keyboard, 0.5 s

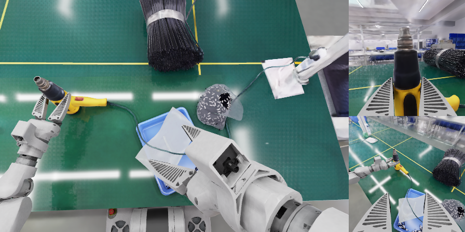R 13 405 70, -48 75 46, 69 0 73, 89. L -407 704 316, 17 8 98, 99 0 -17, 70. Camera 834, 5 95 32, 100 -5 0

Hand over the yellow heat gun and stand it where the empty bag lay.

L> r1 z34
